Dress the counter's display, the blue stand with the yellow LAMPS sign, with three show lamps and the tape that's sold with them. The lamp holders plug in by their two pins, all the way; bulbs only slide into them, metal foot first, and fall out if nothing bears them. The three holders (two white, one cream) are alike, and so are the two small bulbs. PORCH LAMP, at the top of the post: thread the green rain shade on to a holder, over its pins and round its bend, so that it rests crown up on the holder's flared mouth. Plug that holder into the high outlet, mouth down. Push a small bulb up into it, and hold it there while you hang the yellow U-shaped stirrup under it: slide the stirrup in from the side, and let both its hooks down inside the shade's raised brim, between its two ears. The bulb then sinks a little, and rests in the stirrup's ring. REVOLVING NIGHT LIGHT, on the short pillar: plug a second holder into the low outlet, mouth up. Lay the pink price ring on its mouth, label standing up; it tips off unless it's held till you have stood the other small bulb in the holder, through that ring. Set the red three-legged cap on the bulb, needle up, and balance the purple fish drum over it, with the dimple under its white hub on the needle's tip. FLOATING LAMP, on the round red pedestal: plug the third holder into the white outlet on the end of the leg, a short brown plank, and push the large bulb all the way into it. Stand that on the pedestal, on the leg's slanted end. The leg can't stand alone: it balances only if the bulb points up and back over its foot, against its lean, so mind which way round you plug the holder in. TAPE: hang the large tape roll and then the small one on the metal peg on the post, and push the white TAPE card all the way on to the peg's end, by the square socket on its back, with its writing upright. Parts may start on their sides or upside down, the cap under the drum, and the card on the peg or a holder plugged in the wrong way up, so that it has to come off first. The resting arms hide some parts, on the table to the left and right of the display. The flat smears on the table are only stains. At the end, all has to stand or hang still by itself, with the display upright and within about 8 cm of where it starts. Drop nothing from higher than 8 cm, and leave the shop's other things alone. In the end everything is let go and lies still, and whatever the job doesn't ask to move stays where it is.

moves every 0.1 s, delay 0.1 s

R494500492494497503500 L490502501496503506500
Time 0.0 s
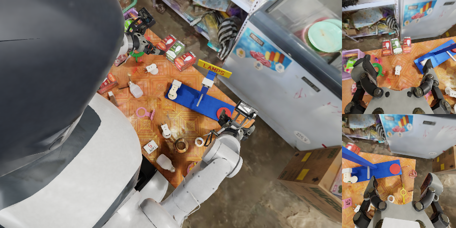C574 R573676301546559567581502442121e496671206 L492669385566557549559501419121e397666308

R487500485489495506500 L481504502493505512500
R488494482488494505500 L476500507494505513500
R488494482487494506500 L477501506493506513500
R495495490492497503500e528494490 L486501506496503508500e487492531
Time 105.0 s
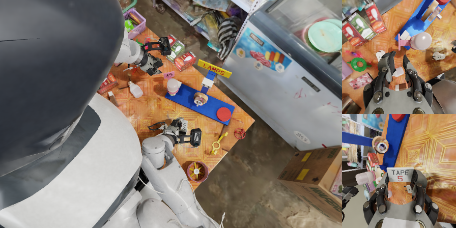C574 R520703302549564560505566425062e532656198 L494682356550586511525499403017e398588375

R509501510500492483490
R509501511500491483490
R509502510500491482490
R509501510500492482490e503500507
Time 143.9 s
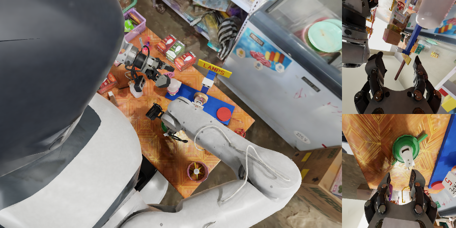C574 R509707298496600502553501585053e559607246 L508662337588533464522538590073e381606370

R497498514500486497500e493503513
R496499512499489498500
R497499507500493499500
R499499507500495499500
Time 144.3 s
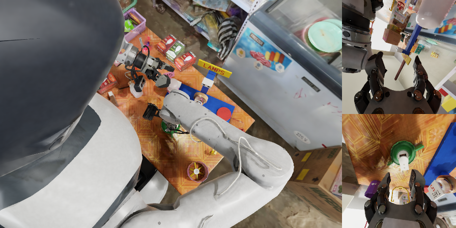C574 R508707302498600501538500592053e557607251 L508662337588533464522538590073e381606370

R498499507500493499500
R498499509500492499500
R498498509500491499500
R499499508500493499500
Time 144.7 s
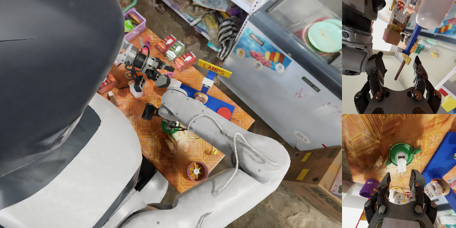C574 R507707304499600500527501596053e555607254 L508662337588533464522538590073e381606370

R499499505500497499500
R500499503
hold
hold
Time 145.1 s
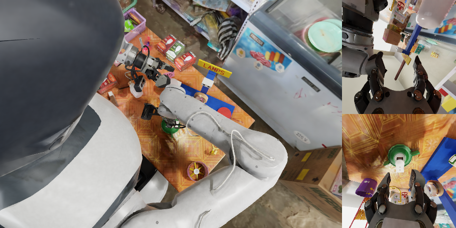C574 R507706306500600500525500597053e554607255 L508662337588533464522538590073e381606370

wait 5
R500511499
R500520499
R498520496
R498516497500499501500
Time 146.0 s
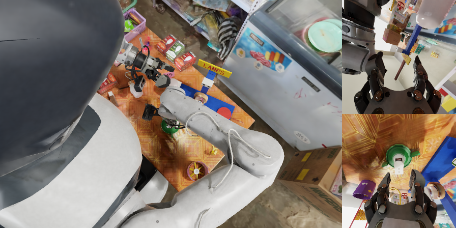C574 R507711305500600500525500597053e554609256 L508662337588533464522538590073e381606370

R498515499
R499514498
R498510498
R499508499
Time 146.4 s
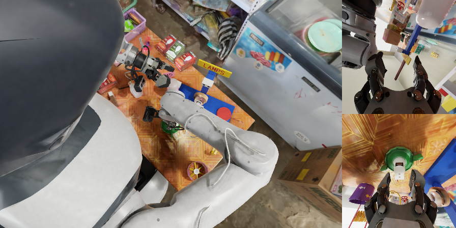C574 R507716305500600500524500597053e553612256 L508662337588533464522538590073e381606370

R499508499
R499508499
R498508499
R499508499
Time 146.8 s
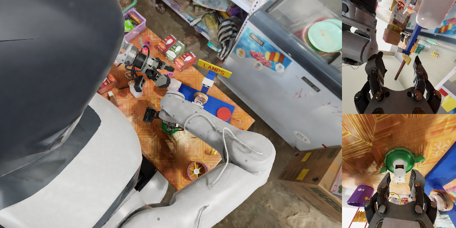C574 R507719305500600500524500597053e552613257 L508662337588533464522538590073e381606370

R499506499
R499504499499500500460
R499502499500500500460
R499501499500500500460e500505497
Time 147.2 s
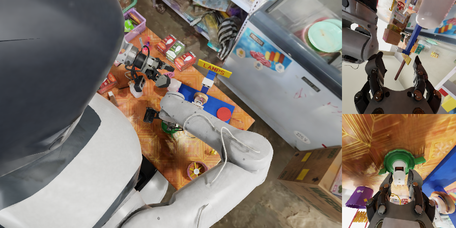C574 R507720306500600500524500597033e552615257 L508662337588533464522538590073e381606370

R499501498500500500468
R499501498500500500468
R499501499500500500468
R499501499
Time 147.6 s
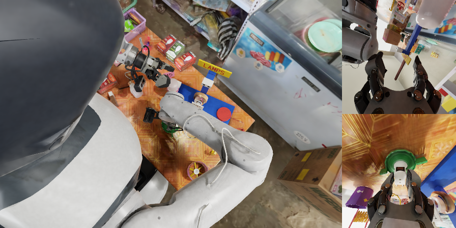C574 R507720306500600500524500597033e552615256 L508662337588533464522538590073e381606370

R499501498
R499501498
R499501499
R499501499
R499501498
R499501498
R499501499
R499501499
R499501498
R499501498
R499501499
R499501499
R499501498
R499501498
R499501499
R499501499
R499501498
R499501498
R499501499
R499501499
R499501498
R499501498
hold
R499501499
R499486499
R499472499
R504465501501494500490
R508466500501489499490
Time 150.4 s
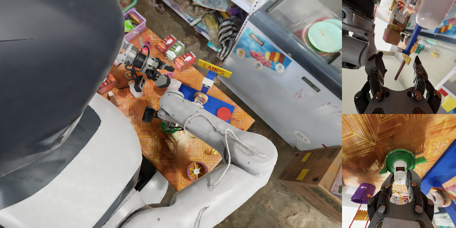C574 R507712305500600500521500598033e554610255 L508662337588533464522538590073e381606370

R512468498502485499490
R514470498503482498490e511482483
R515471497503482498490e510482482
R514471497502482499490
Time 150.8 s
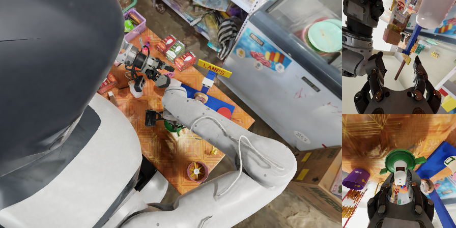C574 R511700303502600502496498600033e558602250 L508662337588533464522538590073e381606370

R515470497502482498490
R515470498503482498490
R514470497503481499490
R514470498502482499490e500461486
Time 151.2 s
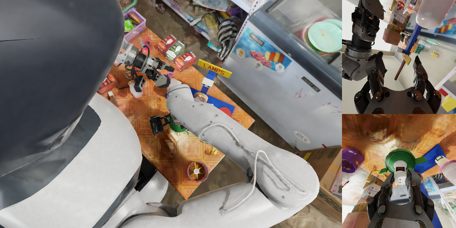C574 R517689301504600505467496594033e560592243 L508662337588533464522538590073e381606370

R514471499502482499490e491440495
R519470500502481496490
R519471501501481496490
R516472503500481498490e488463491
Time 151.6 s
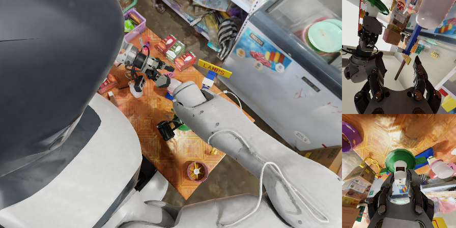C574 R522678301502600508442495582033e558576239 L508662337588533464522538590073e381606370

R517473506499482498490e485464495
R519474510499482498490
R518476516498482499490
R517477521497483499490e473469517
